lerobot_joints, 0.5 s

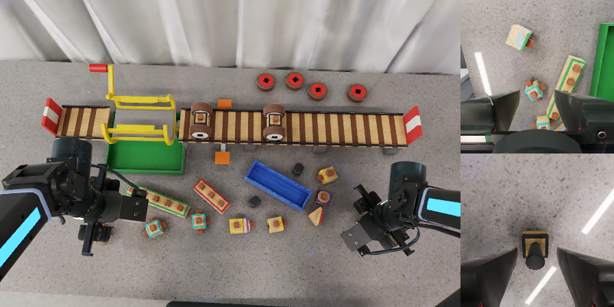R joints -15 116 43 -17 0 -135, 254 -321 33, -1 -1 -100, -87 -50 1, 45. L joints 3 97 52 -45 3 98, 265 256 140, -2 -7 -100, 100 -8 -2, 45. Camera 150 3 845, 33 1 -94, -1 -100 -1
{"right_j1.pos": -15.0, "right_j2.pos": 115.8, "right_j3.pos": 42.9, "right_j4.pos": -17.2, "right_j5.pos": 0.0, "right_j6.pos": -134.8, "right_grip.pos": 54, "left_j1.pos": 3.1, "left_j2.pos": 97.4, "left_j3.pos": 52.1, "left_j4.pos": -45.3, "left_j5.pos": 3.2, "left_j6.pos": 98.1, "left_grip.pos": 54}

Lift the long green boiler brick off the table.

{"right_j1.pos": -14.9, "right_j2.pos": 114.2, "right_j3.pos": 43.5, "right_j4.pos": -19.3, "right_j5.pos": -0.4, "right_j6.pos": -134.7, "right_grip.pos": 55, "left_j1.pos": -10.9, "left_j2.pos": 103.2, "left_j3.pos": 53.3, "left_j4.pos": -39.0, "left_j5.pos": -10.1, "left_j6.pos": 96.2, "left_grip.pos": 56}
